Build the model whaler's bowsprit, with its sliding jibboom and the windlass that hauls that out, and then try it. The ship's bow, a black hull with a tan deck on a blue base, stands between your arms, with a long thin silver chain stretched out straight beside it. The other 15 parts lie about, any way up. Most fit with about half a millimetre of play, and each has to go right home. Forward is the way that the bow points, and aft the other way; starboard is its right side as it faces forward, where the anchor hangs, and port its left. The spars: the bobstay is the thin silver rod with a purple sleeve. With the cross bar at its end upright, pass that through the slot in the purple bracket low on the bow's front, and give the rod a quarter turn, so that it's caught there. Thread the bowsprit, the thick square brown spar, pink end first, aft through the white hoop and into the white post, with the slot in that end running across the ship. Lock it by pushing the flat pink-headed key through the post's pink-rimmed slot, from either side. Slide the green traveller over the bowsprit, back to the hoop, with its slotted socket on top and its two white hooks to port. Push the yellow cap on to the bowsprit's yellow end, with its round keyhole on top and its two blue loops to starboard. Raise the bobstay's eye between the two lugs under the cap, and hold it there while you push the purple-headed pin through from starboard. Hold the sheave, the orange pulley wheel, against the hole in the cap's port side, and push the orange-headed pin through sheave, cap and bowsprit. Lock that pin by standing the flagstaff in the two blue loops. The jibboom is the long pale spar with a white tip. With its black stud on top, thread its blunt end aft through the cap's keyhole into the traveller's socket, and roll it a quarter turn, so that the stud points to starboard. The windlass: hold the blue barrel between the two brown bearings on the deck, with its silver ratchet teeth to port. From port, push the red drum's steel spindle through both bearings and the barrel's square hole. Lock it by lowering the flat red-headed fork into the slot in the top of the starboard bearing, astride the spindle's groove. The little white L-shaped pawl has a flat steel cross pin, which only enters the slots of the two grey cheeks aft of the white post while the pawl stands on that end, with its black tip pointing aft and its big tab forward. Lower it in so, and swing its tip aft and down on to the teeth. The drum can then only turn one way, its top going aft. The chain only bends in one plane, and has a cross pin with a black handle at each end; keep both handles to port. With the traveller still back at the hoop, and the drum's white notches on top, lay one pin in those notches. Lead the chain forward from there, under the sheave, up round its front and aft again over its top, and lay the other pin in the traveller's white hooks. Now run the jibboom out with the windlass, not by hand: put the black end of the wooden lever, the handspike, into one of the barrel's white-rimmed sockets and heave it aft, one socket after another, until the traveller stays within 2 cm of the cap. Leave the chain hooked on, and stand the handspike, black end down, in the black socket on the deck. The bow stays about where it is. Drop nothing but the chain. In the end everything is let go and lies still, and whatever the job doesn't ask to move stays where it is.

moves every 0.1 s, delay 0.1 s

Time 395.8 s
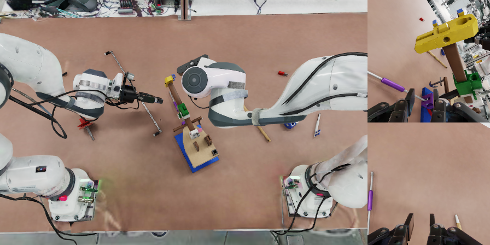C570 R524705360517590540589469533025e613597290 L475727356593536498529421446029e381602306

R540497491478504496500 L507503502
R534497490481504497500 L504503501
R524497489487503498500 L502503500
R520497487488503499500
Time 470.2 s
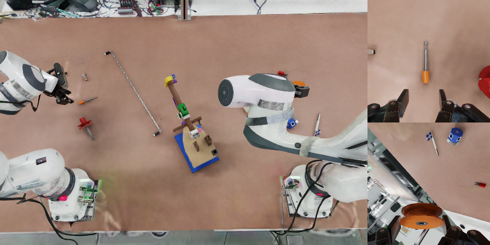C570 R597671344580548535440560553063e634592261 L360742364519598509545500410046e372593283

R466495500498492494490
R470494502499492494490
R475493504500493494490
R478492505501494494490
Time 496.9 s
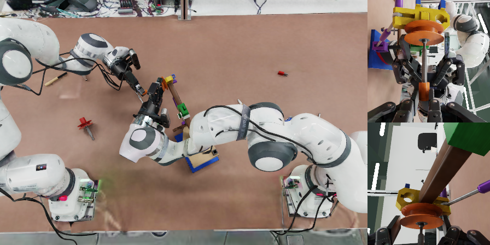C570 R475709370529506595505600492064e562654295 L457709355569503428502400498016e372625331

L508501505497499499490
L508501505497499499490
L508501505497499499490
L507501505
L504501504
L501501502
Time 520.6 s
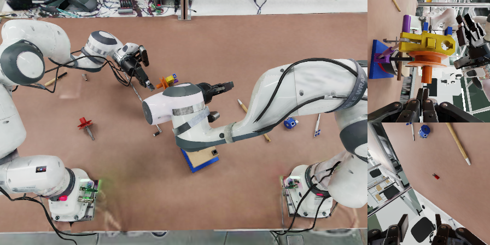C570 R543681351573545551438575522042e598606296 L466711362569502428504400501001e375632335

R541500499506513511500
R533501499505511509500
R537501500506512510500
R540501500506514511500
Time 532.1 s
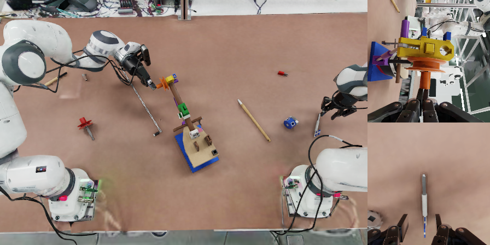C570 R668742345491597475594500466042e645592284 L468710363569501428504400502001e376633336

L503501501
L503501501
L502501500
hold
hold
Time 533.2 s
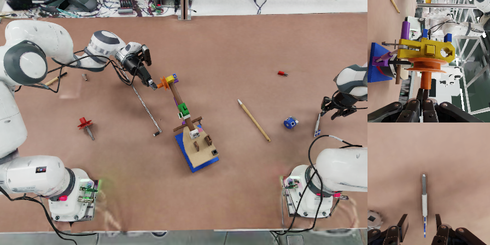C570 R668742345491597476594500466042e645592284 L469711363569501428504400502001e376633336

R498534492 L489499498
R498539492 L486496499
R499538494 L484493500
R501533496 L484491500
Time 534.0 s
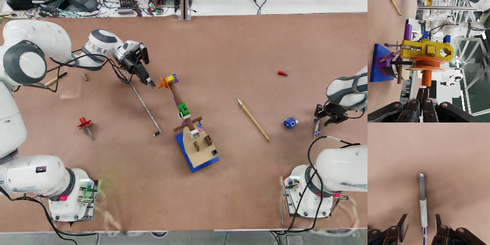C570 R667754342492597477593499464042e646594294 L466710366570502429504400502001e375633336

R501515500499498502500 L479485497
R501514500499498502500 L479485496
R501514500499497501500 L479485495
R501515499499497501500 L481487494
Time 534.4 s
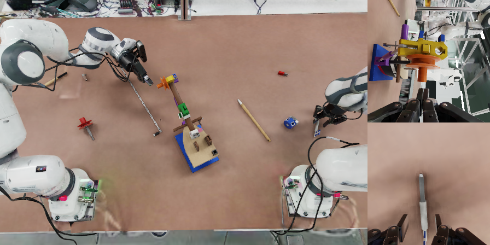C570 R667756341491597477593500463042e647594296 L464709367571501429503400502001e374633336

R501515499499497501500 L483489493
R501514499499497501500 L485491492
R501513499498497501500 L486492492
R501511499498497501500 L486492492
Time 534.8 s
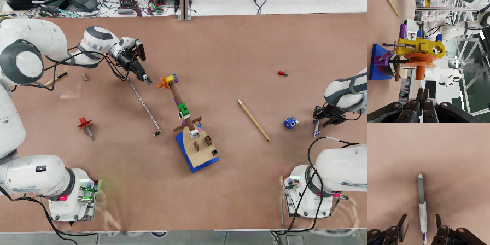C570 R667757341491597478593500463042e647595298 L463707368571501429503400502001e374632336

R501510500499497501500 L487493492
R501510501499497501500 L489497493
R501510500499497501500 L493499493
R500509500 L497501494
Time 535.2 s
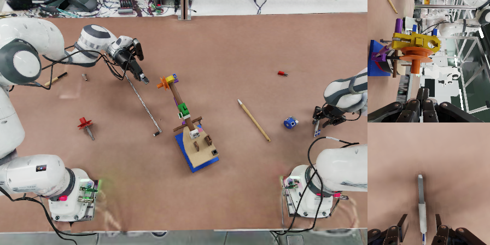C570 R667758341491597478593500464042e647595298 L460705367570501428504400502001e373631335

R501507501 L500502496
R501504503 L501502498
R502501504 L502502500
R502499504 L502501501
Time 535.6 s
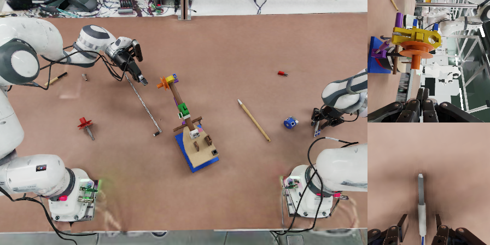C570 R667761340491597476594500466042e647596301 L459705365569501428505400503001e373630334

R502498502 L502501502
R501498500 L502501502
R500498499 L502501502
R500498498 L502501502
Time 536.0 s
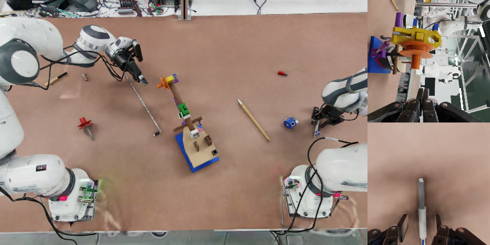C570 R667761341491597477594500466042e647596302 L459705365569501428504400503001e373630334

R500498498 L502501502
R500498498 L501502502
R499498499 L501502502
R499498499 L500501502
R499498499
R499498499
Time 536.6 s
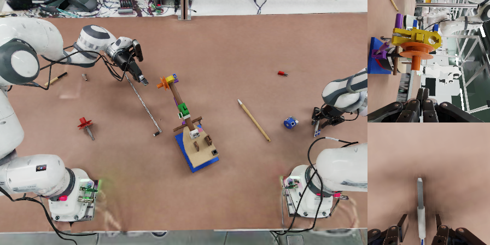C570 R667761341491597476594500466042e648596302 L460705365569502428504400502001e373630334

hold
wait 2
R500498500500500500460
R500498500500500500460
R500498501500500500460
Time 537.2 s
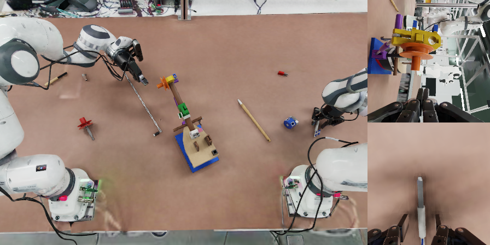C570 R667761341491597476594500466032e648596302 L460705365569502428504400502001e373630334

R500499501500500500476
R500499501500500500490
R500500500500500500490
R500500500500500500490
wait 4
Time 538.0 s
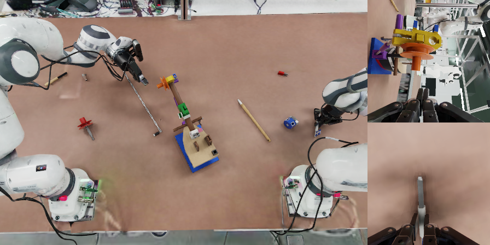C570 R667760341491597476594500466010e647596301 L460706366569502428504400502001e373630334

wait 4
R499482500499501501490
R498464500499501502490
R481451504496502506490
R465445507494503508490
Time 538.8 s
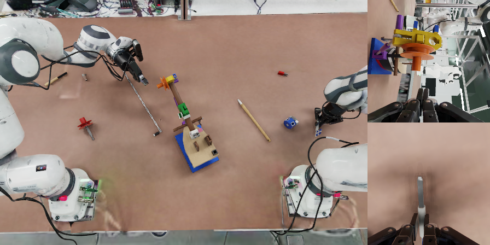C570 R666756341488596473594502466010e647595298 L460706366569502428504400502001e373630334

R455453509493504509490
R449465511494505508490
R450477510493505507490
R463489507494504505490
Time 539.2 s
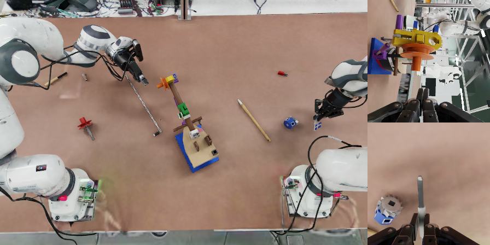C570 R654741342478592468592509463010e644592286 L460706366569502428504400502001e373630334

R465490507493504505490
R463489508493504506490
R458486510492505506490
R466489510494504504490
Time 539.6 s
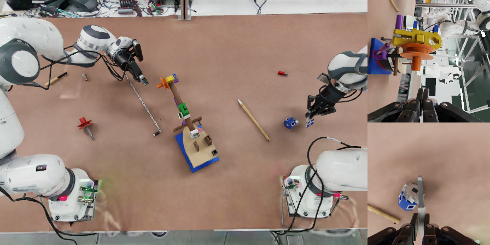C570 R642736343470588463591514461010e642592285 L460706366569501428504400502001e373630334

R465489511493504504490
R463489510493504505490
R458487511491505506490
R467491510493504504490
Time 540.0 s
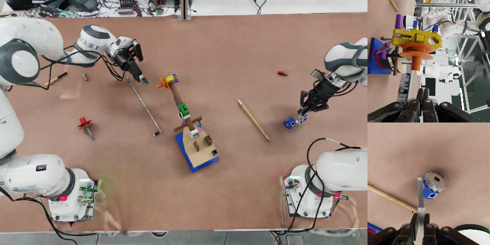C570 R629729344462583458589519458010e641592285 L459706366569501428504400502001e372630334

R466492511492504504490
R464492511491505505490
R459491511490505506490
R467496511492504504490
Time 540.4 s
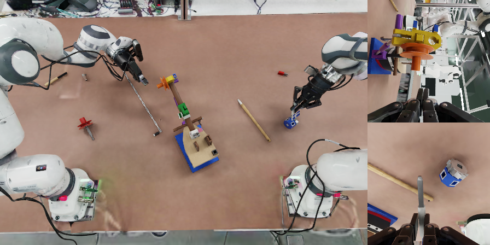C570 R618723346455577455586523454010e640592286 L459706366569501428504400502001e372630334

R466496512491504504490
R463495512490504504490
R458492513489504505490
R467497512491504504490
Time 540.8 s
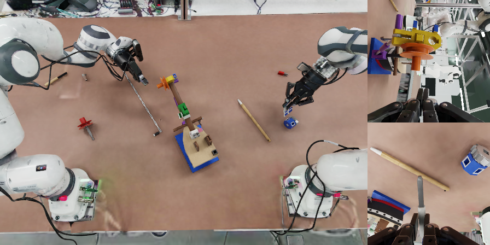C570 R609719347450572452584526452010e639592288 L459706366569501428504400502001e372630334

R466497513491504504490
R463496512490504505490
R459493513489504505490
R466497512491504503490
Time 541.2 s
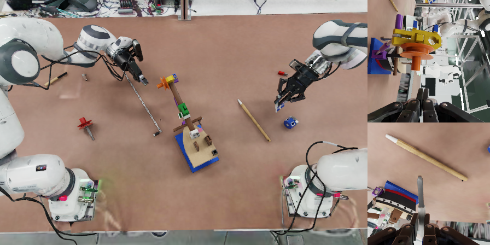C570 R598714348444565449580529448010e638593291 L459706366569501428504400502001e372630334

R465497513491504503490
R462496513490504504490
R458493513489504505490
R466497512490503503490
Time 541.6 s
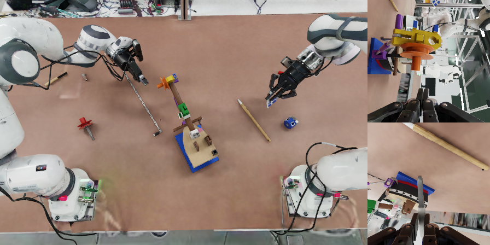C570 R585708350437556446577532444010e637593294 L459706366569501428504400502001e372630334

R465498512490503503490
R463497513490504504490
R458495514489504505490
R466499512490504503490
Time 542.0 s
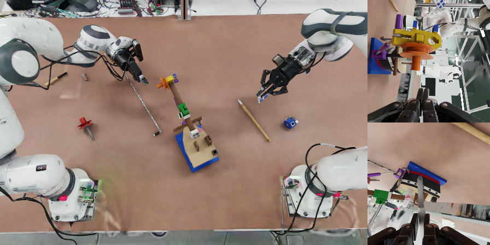C570 R575702351433548444573534441010e635594297 L459706366569501428504400502001e372630334

R465499513490503503490
R462497513489504504490
R457495514489504505490
R465499513490503503490
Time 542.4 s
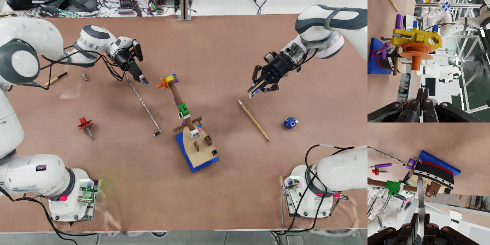C570 R565698352429541443570535438010e634595300 L459706366569501428504400502001e372630334

R464500513490503503490
R461498514489503504490
R457496514488504505490
R465501513489503503490
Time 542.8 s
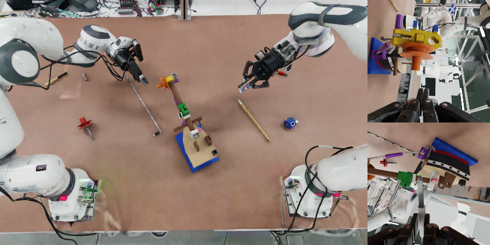C570 R555692354425532442566537434010e632597303 L459706366569501428504400502001e372630334

R463501513489503503490
R461499514489503503490
R456497515488503504490
R464501513490503502490
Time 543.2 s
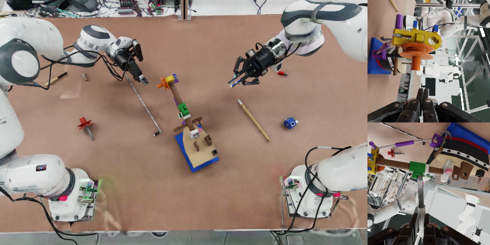C570 R544687355422522442562537431010e630598307 L459706366569501428504400502001e372630334

R462502513489503503490
R460500514489503504490
R456498515488503505490
R463503513489502502490
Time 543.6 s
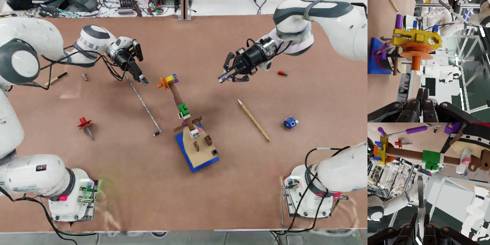C570 R533682357419513443557538427010e628600310 L459706366569501428504400502001e372630334

R462503514489502502490
R459502515488503503490
R454499516488503504490
R462504513489502503490
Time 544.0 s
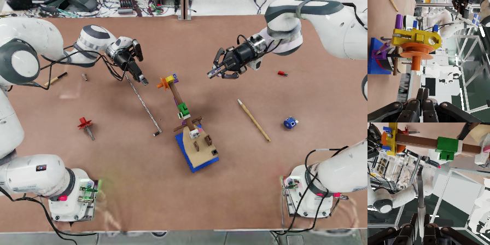C570 R522676359417504444553537424010e625602313 L459706366569501428504400502001e372630334

R461505513489502503490
R458504515488502503490
R454501516487503504490
R461505515489502502490
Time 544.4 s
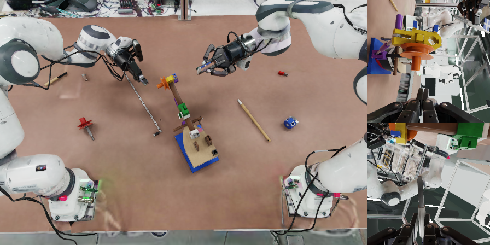C570 R511670360417492445549536420010e622605317 L459706366569501428504400502001e372630334

R458510516489502503490
R454512518488503503490
R452514520488503503490
R459519517489502501490
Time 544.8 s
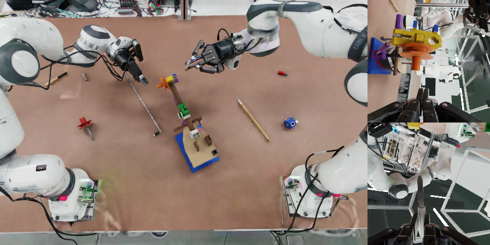C570 R502665361417484447545534418010e619608320 L459706366569501428504400502001e372630334

R469531517491502499490
R478539517492502498490
R484543518493502497490
R486543516494502497490
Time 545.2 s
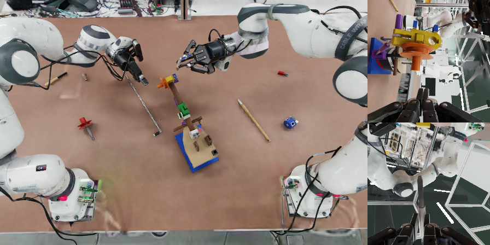C570 R495667363417478448544532416010e616613325 L459706366569501428504400502001e372630334

R487540514494502497490
R488535511495502497490
R488533509496502497490
R488532508497501497490
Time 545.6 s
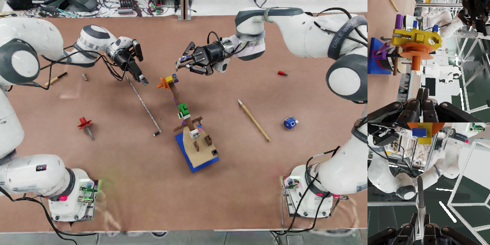C570 R494672366417476449543530415010e615617329 L459706366569501428504400502001e372630334

R488533508497501497490
R489535508497501496490
R489536507497501496490
R489534505497501496490
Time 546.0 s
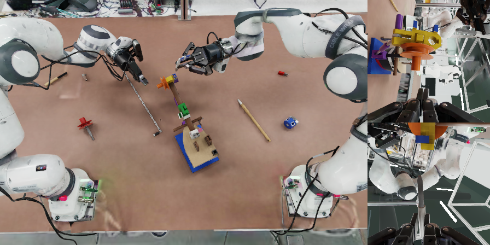C570 R494673367417476450543530415010e615618330 L459706366569501428504400502001e372630334

R490532504497501496490
R490530504497501496490
R490528503497500496490
R490528503497500496490
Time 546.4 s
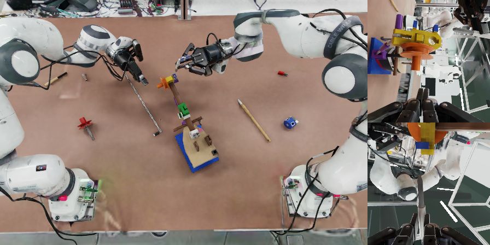C570 R494674367417475450542530415010e615619331 L459706366569501428504400502001e372630334

R490528503497500496490
R491526503498500496490
R494519503498500497490
R497510502
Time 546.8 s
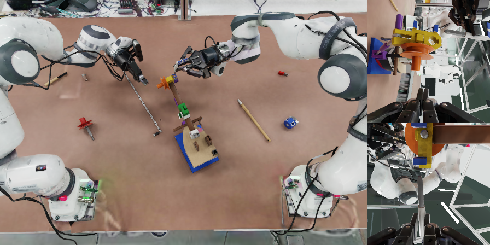C570 R492680367416476451543528414010e613622332 L459706366569501428504400502001e372630334

R500502502
R502497501
R502496499
R502497498
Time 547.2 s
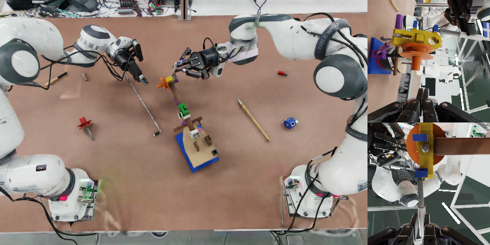C570 R491682369416476451542527414010e612624334 L459706366569501428504400502001e372630334

R502498496
R502498496
R502499496
R502499496
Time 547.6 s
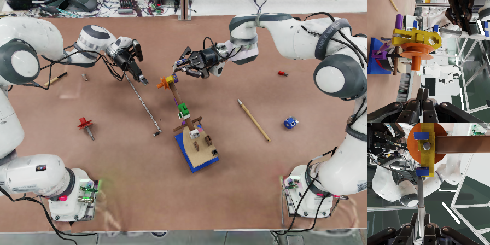C570 R491681369416476451543527414010e612624333 L459706366569501428504400502001e372630334

R502500497
R502501497
R502502497
R502502498
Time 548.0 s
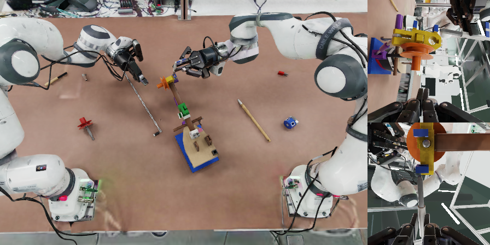C570 R491681368416477451543527414010e612623333 L459706366569501428504400502001e372630334

R502501499
hold
hold
hold
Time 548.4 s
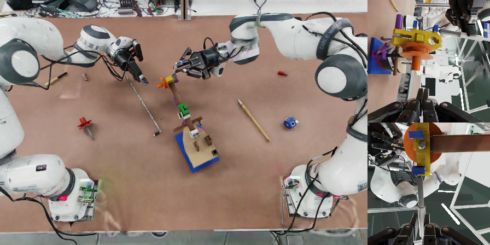C570 R491682368416478451544526414010e613622333 L459706366569501428504400502001e372630334

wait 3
R500502501
R499503501
R499505502
R499507502
R499508503500501500490
R498509503
R498510503
R498510503
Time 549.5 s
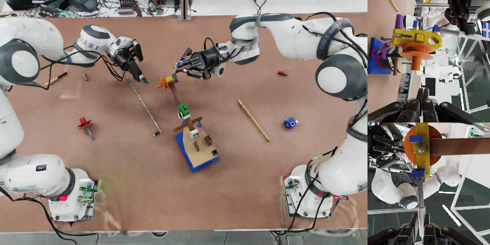C570 R491683368415479451543526414010e613622333 L459706366569501428504400502001e372630334

R497509502
R497508502
R497507502
R497507502
R497507502
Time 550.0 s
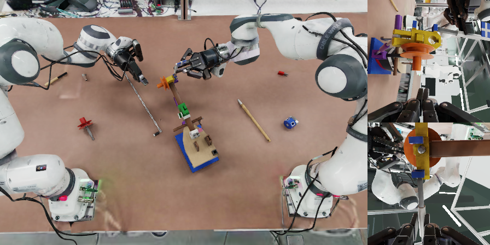C570 R492683368415479452543526413010e613622333 L459706366569501428504400502001e372630334

R497507502
R497506502
R497505502
R497504502
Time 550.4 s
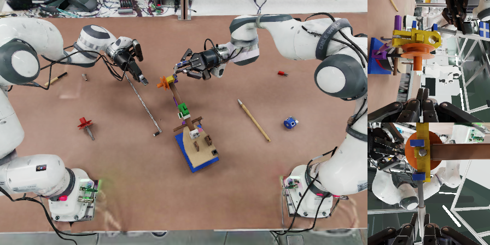C570 R491684368415479452542527413010e612623333 L459706366569501428504400502001e372630334

R498502501
hold
R500496500
R500494499
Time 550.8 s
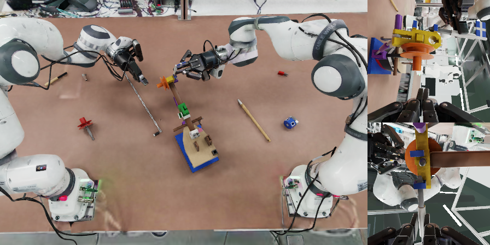C570 R491687369415478452542526413010e612625334 L459706366569501428504400502001e372630334

R500493499
R500493499
R501494499
R502496499
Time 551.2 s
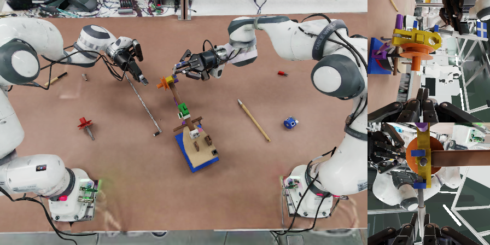C570 R490686369415477452543526413010e612625334 L459706366569501428504400502001e372630334

R502496499
R502497499
R502497499
R501498500
R501499500
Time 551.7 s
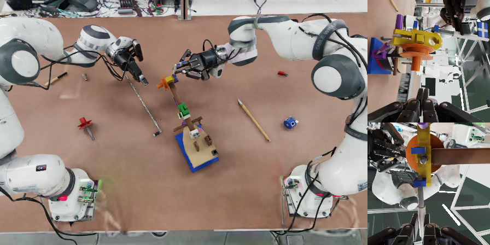C570 R490685369416477451543527414010e612625334 L459706366569501428504400502001e372630334

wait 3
R501503501
R500507502
R500510503
R499514503
R499517504499500499490
R498520505
R497522506
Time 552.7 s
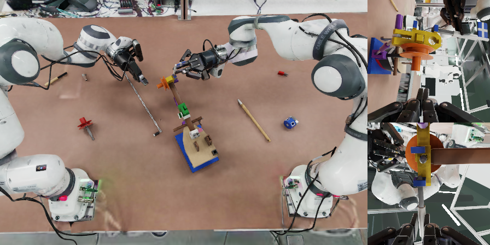C570 R491686369416478451543526414010e612625334 L459706366569501428504400502001e372630334

R496523506500499499490
R496521506
R496522506
R496522506
